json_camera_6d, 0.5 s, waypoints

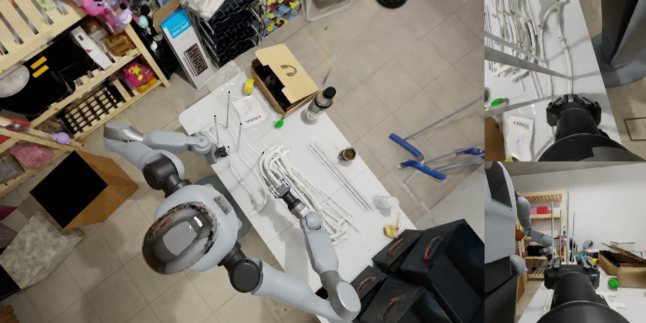R 119 59 1142, -65 -75 10, 76 -64 12, 44. L -92 -34 1400, 36 15 92, -87 42 28, 14. Camera 1401, 0 -13 -99
{"right": {"position": [0.119, 0.059, 1.142], "rotation": [0.023, -0.152, -0.988, 0.759, -0.641, 0.117], "gripper": 0.044}, "left": {"position": [-0.092, -0.034, 1.400], "rotation": [0.346, 0.896, -0.279, -0.865, 0.420, 0.275], "gripper": 0.014}}

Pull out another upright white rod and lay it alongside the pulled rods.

{"right": {"position": [0.093, 0.034, 1.143], "rotation": [0.038, -0.145, -0.989, 0.752, -0.647, 0.124], "gripper": 0.035}, "left": {"position": [-0.097, -0.031, 1.405], "rotation": [0.352, 0.893, -0.279, -0.868, 0.423, 0.259], "gripper": 0.000}}
